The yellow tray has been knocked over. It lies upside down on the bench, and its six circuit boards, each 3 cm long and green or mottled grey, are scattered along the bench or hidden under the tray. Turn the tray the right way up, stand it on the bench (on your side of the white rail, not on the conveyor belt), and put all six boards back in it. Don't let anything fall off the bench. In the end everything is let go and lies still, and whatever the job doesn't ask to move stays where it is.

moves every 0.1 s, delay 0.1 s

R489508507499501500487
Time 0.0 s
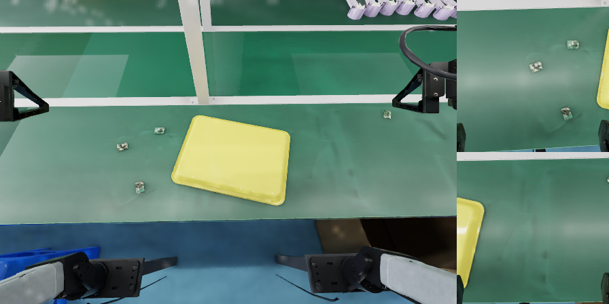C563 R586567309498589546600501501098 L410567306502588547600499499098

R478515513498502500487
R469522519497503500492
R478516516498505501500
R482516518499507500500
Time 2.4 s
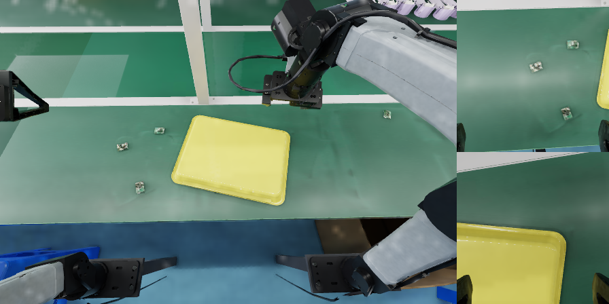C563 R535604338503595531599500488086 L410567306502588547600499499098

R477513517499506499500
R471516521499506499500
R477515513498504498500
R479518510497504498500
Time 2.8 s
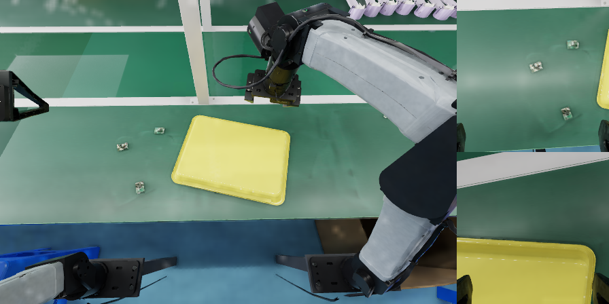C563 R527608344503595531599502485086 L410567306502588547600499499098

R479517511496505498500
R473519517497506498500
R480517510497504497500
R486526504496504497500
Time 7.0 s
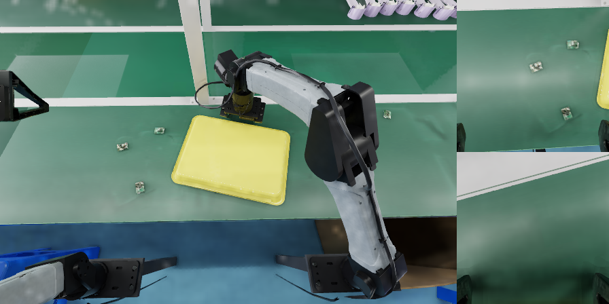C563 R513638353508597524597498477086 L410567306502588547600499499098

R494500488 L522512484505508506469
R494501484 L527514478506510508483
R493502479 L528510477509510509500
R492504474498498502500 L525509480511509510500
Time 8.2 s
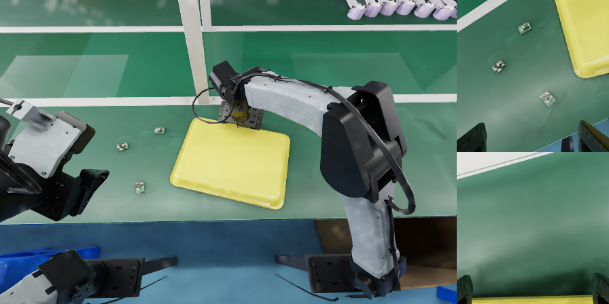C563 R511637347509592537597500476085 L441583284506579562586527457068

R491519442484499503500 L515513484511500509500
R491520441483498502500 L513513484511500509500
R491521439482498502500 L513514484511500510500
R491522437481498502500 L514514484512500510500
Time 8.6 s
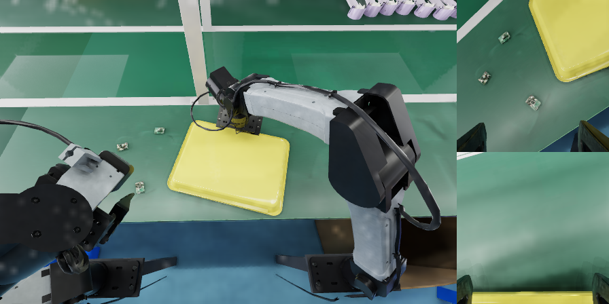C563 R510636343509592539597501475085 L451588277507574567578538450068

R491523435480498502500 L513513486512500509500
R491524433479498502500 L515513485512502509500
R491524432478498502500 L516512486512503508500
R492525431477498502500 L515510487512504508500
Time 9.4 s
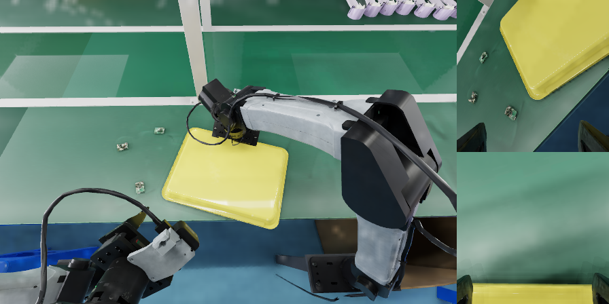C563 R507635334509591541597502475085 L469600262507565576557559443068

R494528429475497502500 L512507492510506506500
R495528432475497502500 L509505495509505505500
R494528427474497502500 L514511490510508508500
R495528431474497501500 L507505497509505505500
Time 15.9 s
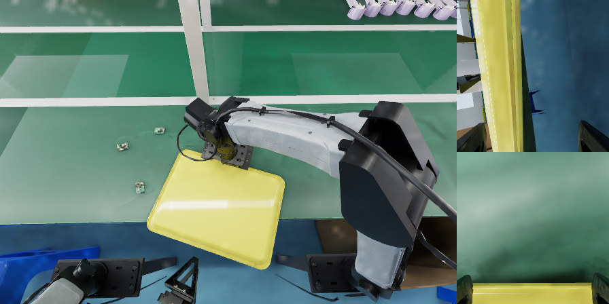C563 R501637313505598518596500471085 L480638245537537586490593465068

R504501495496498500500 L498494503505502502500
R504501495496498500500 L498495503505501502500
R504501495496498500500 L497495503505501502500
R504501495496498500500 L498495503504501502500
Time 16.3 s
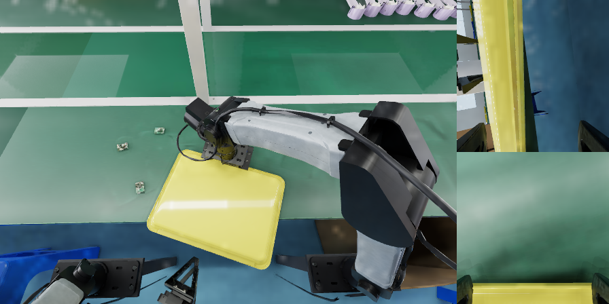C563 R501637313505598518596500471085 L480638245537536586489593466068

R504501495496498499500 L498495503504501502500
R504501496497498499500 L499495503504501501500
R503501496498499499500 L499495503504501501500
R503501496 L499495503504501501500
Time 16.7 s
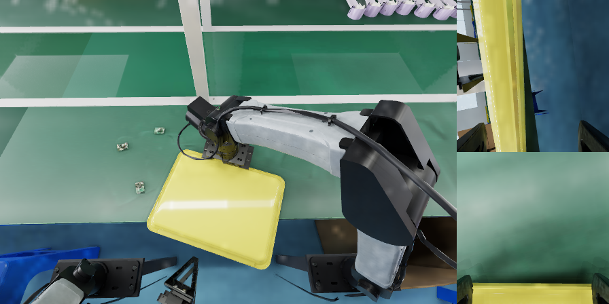C563 R501637313504599516596501472085 L480638245537536586489593466068

R503501496 L499495503503501502500
R503501496 L498496503503501502500
R503500496 L498496502503501502500
R503501496 L498496502503501502500
R503500496 L498496502503501502500
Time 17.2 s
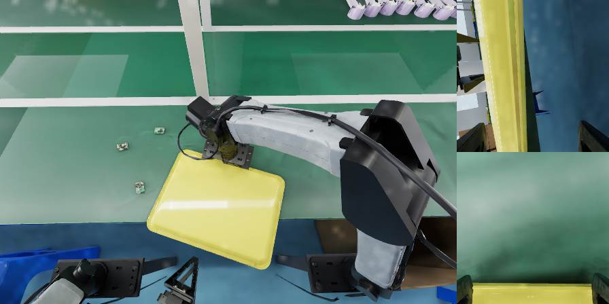C563 R501637313504599516596501472085 L480638245537535586489594467068

R503501496 L499496502503501501500
R503501496 L499497502503501501500
R503500496 L499497502
R503501496 L499498502
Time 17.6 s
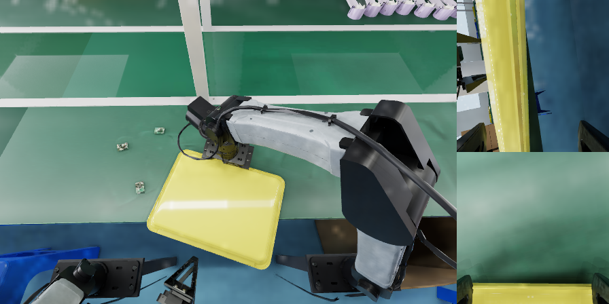C563 R501637313504599516596501472085 L480637245537534586488594468068

R503501496 L499498501
R504501496 L499498501
R504501496 L498499501
R504501496 L499499501
R503500496 L499499501
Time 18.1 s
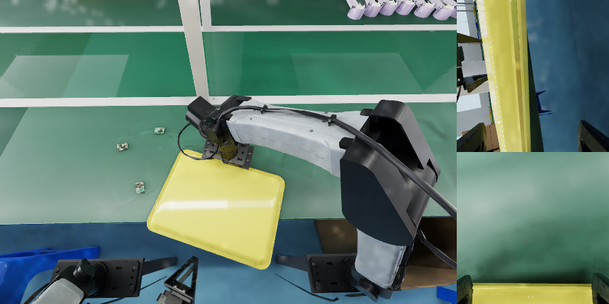C563 R501637313504599516596501472085 L480637246537534586488594468068

R503501496 L499499501
R503501496 L499499501
R503500496 L499499501
R504500496 L499499501
R504500496
R504501496
R503501496
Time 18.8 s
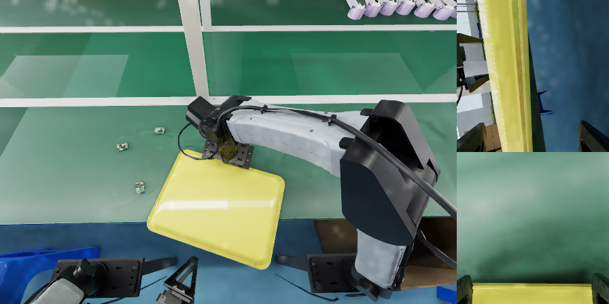C563 R501637313504599516596501472085 L480637246537533587488594469068

R505487502499499498477 L501500506
R507473507499500498477 L503500512
R508461511499500498488 L504500517499501500500
R508453515 L508499518
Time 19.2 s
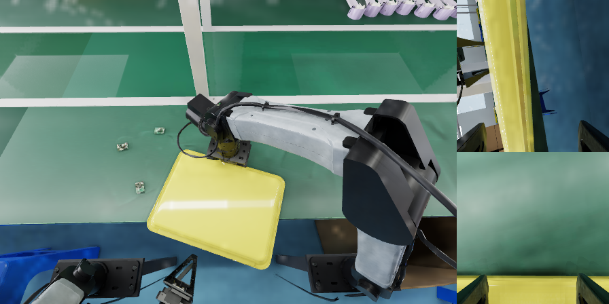C563 R502632314506599514596498473063 L478637249536533587485595471068

R511452512503501500500 L512498515498503497500
R514454507503501500500 L515498512498503497500
R524463508504501500500 L515499512498503498500
R533468514506501501500 L517498512498503497500
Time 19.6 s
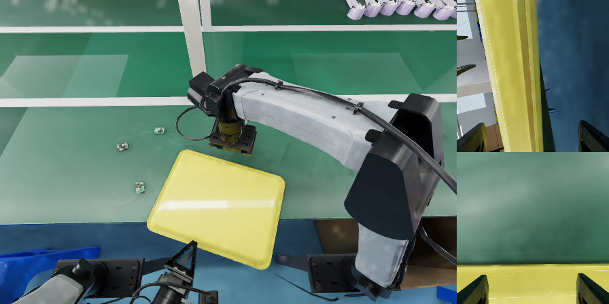C563 R506623316509599511596495473063 L479637255536534587484594470068

R541473518508502502500 L517497512498503496500
R545481519508501501500 L518496512499503496500
R543486520509500501500 L520495512499502495500
R539488523510500502500 L520494512499502495500
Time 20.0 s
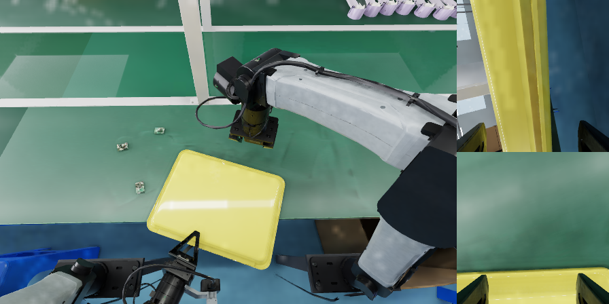C563 R521619319509599511595494470063 L480638261536534587482594470068

R524488521510499502500 L518493507498502494500
R524487523511499502500 L517488503498503494500
R528487524512499502500 L516483500497503494500
R537487523511500501500 L514480501497502494500
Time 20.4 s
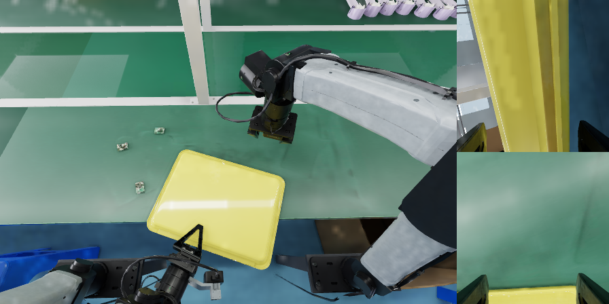C563 R531619322509599512595495471063 L482636263536533587482594472068

R528486522511500501500 L511485501497501495500
R528485523512500501500 L508486500498501496500
R530488523512499501500 L507485500499501497500
R537488523511499500500 L507480500500501496500
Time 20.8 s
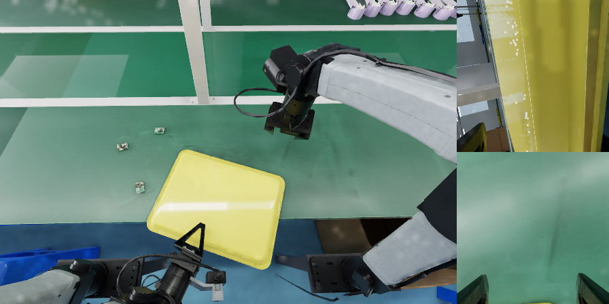C563 R541619325509599514595495470063 L483633264537533587483594471068

R529487523511500500500 L507482500500501496500
R528486523511500500500 L508476501502501496500
R530487522511499500500 L508468502504501495500
R537487523511500500500 L509459502505500494500
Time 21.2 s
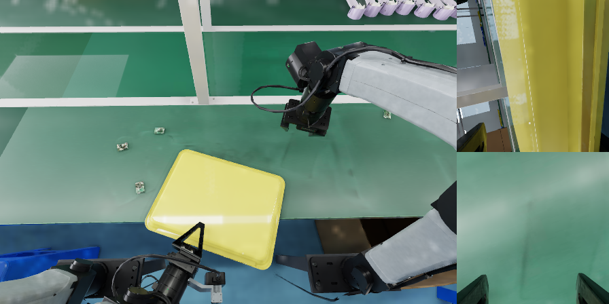C563 R552619328510598515595495469063 L483629264539532586482595473068

R530487521511500500500 L509465502505499494500
R529487522511500501500 L509464504506499494500
R530487522511499500500 L510462506506499494500
R536487524511499500500 L510454508507499492500
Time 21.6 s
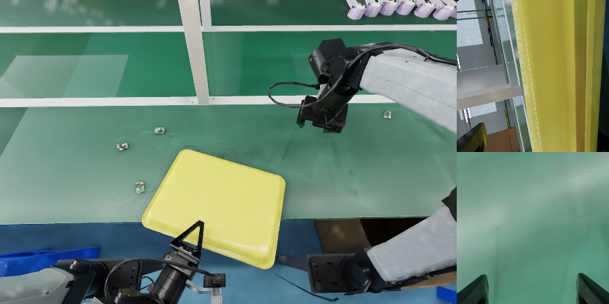C563 R562619331511598516594495467063 L483622264539529587482596477068

R528487521511500500500 L510461507505499492500
R528487521511499500500 L510460508505499492500
R530488522511499500500 L511459509506499492500
R537488524511499500500 L512453511506499490500
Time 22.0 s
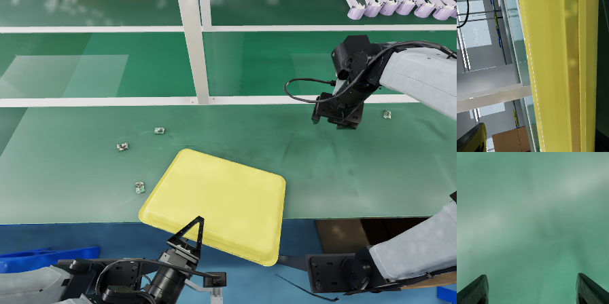C563 R573619334511598518594495467063 L484614266540524588482597482068

R530488521510500500500 L511460509505499490500
R530488523510499500500 L511461510504499490500
R530489526511499499500 L511460512505500490500
R537489530511499499500 L512455515505501489500
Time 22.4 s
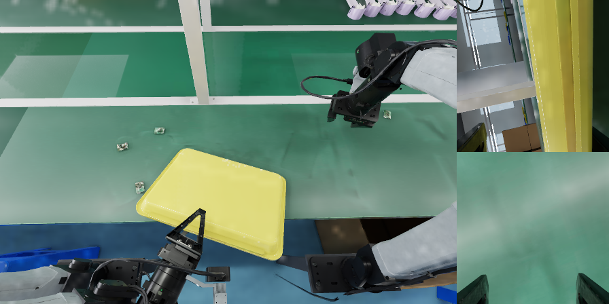C563 R584619336511597520594496466063 L486606269539518590483598488068

R530490528511500499500 L510461510503501489500
R532490529510499498500 L512461511504503490500
R533490529510499498500 L513460513504503490500
R540489532511499498500 L514455517505504488500
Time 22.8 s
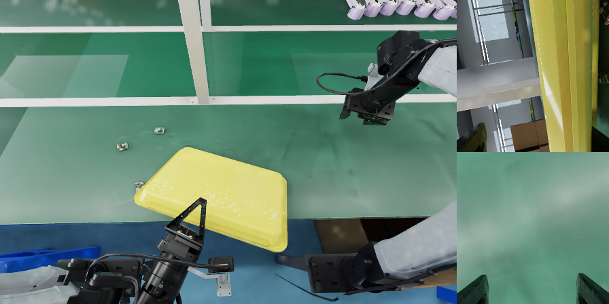C563 R594619340511597522594497466063 L487598274537513592483598493068

R532490527510500498500 L513460511504504488500
R534490526510500498500 L515457512505505487500
R535489527510499498500 L516455514505505487500
R541489531511499498500 L517450519506505486500
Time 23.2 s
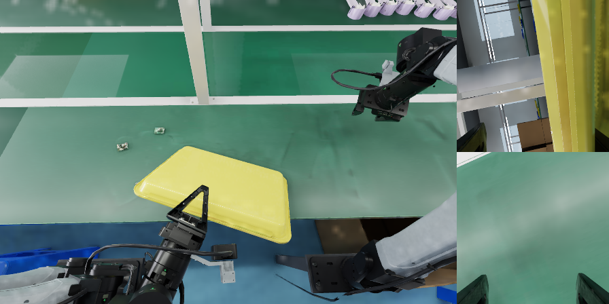C563 R605619343511596524594498465063 L488593279537509593483599497068

R533490526510500498500 L516455513505506486500
R535490525509500497500 L514463505504506487500
R535490526509499497500 L513470499503507489500
R542489530510499497500 L511472499503506488500
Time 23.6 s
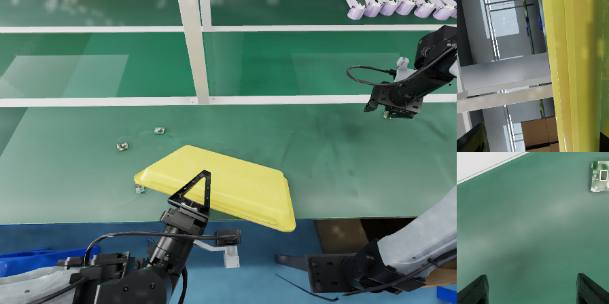C563 R615619346512596526593498464063 L489589283536507593484599499068

R532491523508500498500 L511472499502506488500
R535493520508500498500 L510472499502505487500
R535494520508500498500 L510473499502505487500
R538495524508500498500 L510472499502505487500
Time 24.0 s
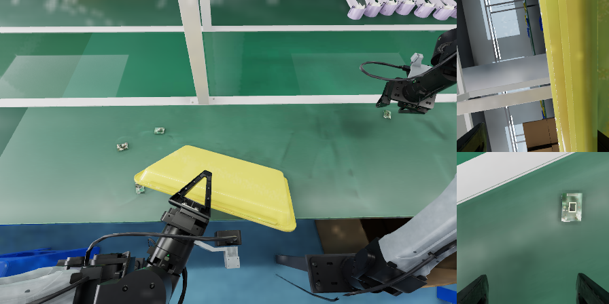C563 R627620351512595529593499463063 L489589283537507593484599499068

R532495521508500497500 L510472499502505487500
R524502516507500497500 L510472499502505487500
R514506514507500497500 L510472499502505487500
R512509516508500497500 L510472499502505487500
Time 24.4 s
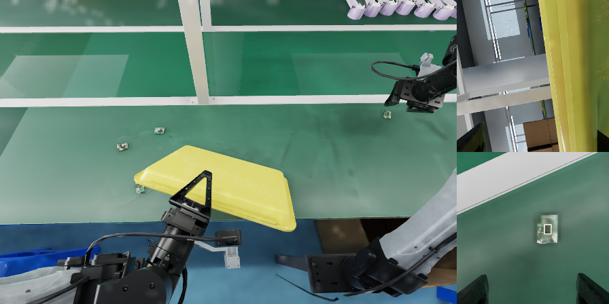C563 R634621353513594530593499462063 L490589283537507593483599500068

R510512516507500498500 L509472499502505487500
R509512515507500498500 L509472499502505487500
R509509515507500498500 L509474499501504487500
R510506514507501497500 L508475499501504487500
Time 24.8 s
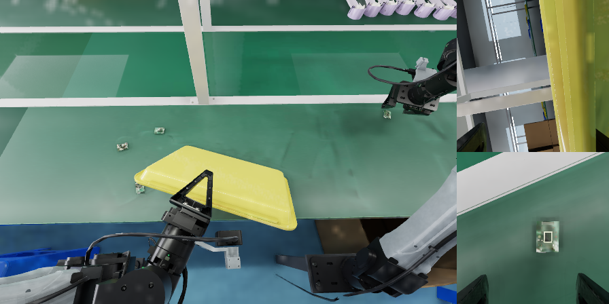C563 R635626354513594531593500464063 L490589283538506592484599500068

R511505514508501497500 L507475499501504487500
R511506513507501497500 L507477499501504488500
R511506513507501498500 L506477499501504488500
R510502513507501498500 L506477499501504488500
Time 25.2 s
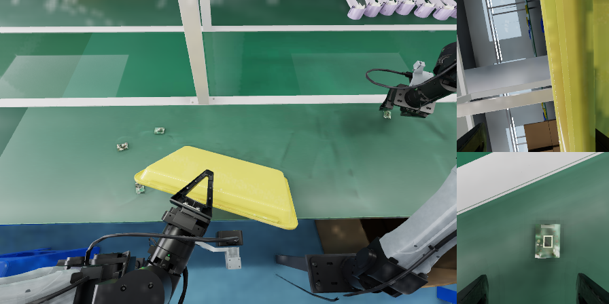C563 R636629354513594532593500464063 L490588283538506592484599500068

R509500513507501498500 L506477499501504488500
R507498512506501498500 L506477499501504488500
R507498512506501498500 L506477499501503488500
R507498511506501498500 L505478499501503488500
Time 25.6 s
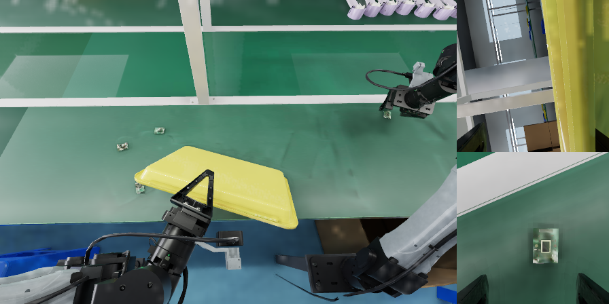C563 R636629354513593533593500463063 L491587283540505592486599500068

R507498511506501498500 L504480499501502490500
R507498511506501498500 L502484500501501491500
R506498511506501498500 L501485500501501492500
R506498510505501498500 L501486500501501492500
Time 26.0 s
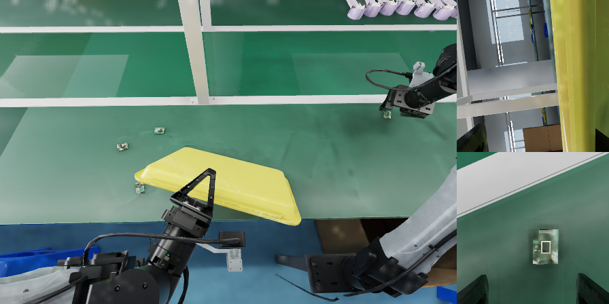C563 R636629355513593534593500463063 L492586283541504591488599501068

R506498509505501498500 L501486500501500493500
R506497509505501498500 L500487500501500493500
R506497509504501498500 L500487500501500493500
R505497508504501499500 L500487500501500493500
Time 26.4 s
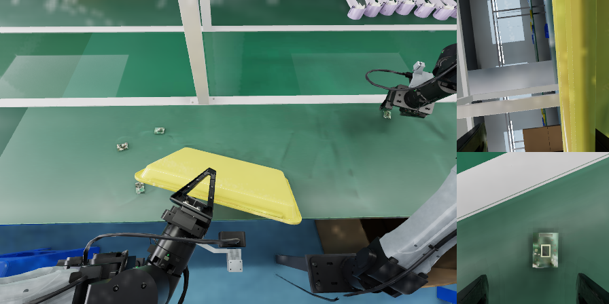C563 R637630355514593534593500463063 L492586282541504591489599501068

R505497508504501499500 L500488500501500494500
R505497508504501499500 L500488500500500494500
R505497508504501498500 L500488500500500494500
R505497508504501498500 L500488500500500494500
R505497507504501499500 L499488500501500494500
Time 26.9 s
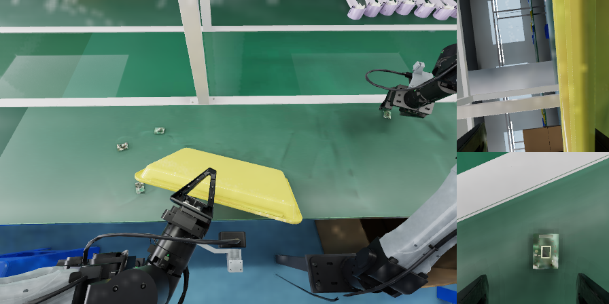C563 R637630356514593535593500464063 L492585282542504591489599501068

R505497506503501499500 L499489500501499494500
R504497506503501499500 L499489500500499494500
R504497506503501499500 L499490500500499494500
R504497506503501499500 L500490500500500494500
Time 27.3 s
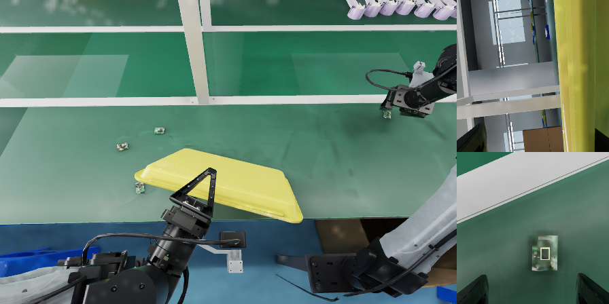C563 R637630356514593535593500463063 L492585282542503591490600501068

R504497506503501499500 L499491500500500495500
R504497506503501499500 L499491500500500495500
R504497506503501499500 L499491500500499495500
R503496506503501499500 L499492501500499495500
R503496505503501499500 L499492501500499495500
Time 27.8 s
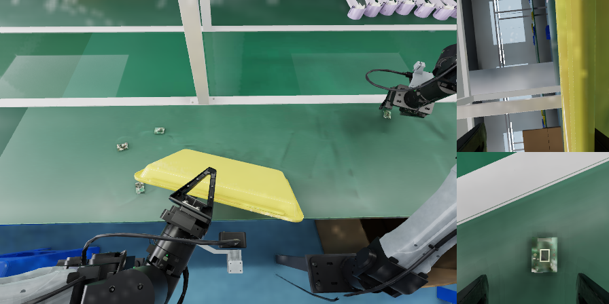C563 R637630356514592536593500463063 L492584282542503591491600501068

R502497504 L499493500500499495500
R501497503 L499493500500499495500
R501498502 L499493500500499495500
R500498501 L499493500500499495500
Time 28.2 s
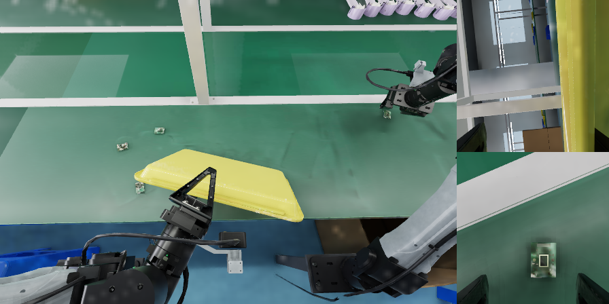C563 R638630357515592537593500463063 L492584282542503591491600501068

R500498501 L499493500500499495500
R500498501 L499493501500499495500
L499494501500499496500
L499495501500499497500
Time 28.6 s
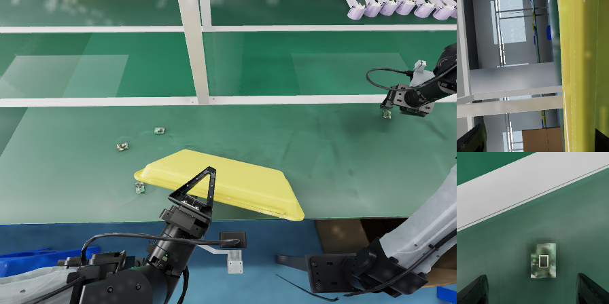C563 R638630357515592537593500463063 L492584282542502591492600501068

L499496500
L499497500
L499497500
L499497501
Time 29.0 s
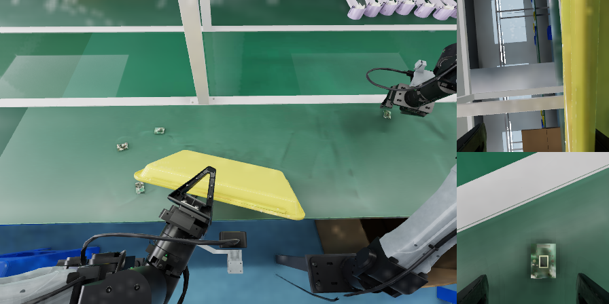C563 R638629357515592537593500463063 L492583282542502591493600501068

L499497501
L503496515500499498460
L508495529500500498460
L513494540500500498460
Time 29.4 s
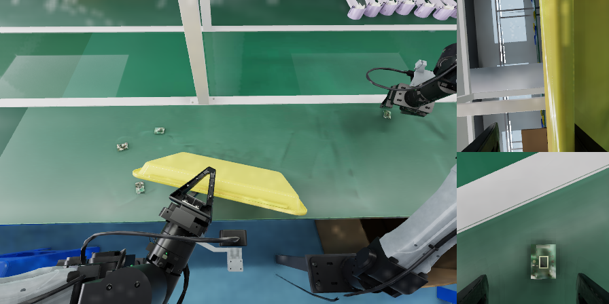C563 R638629357515591538593500462063 L492582286540501592494600501029

L514497530500502499471
L513501513500504500481
L509502502501505503492
L505503500501503502495
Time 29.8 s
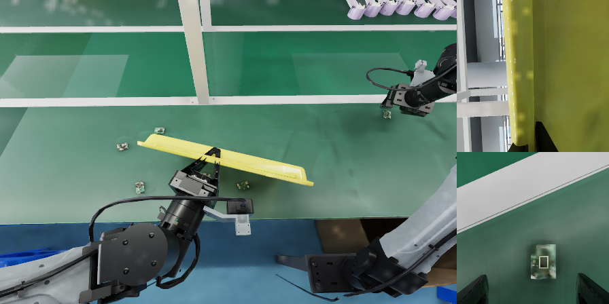C563 R638629357515591538593500462063 L495582294540502592495600500006

L503499500501502501495
L505477509501501500495
L508455518
L509438525497501498495
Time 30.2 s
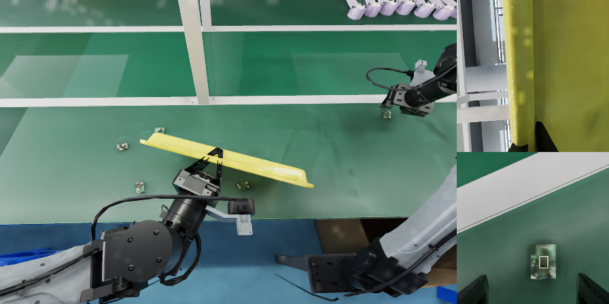C563 R638629357515591538593500462063 L496579296540504592493600499006

L508429527494501494495
L506440524487502492495
L506458522481502491495
L506476521476502492495
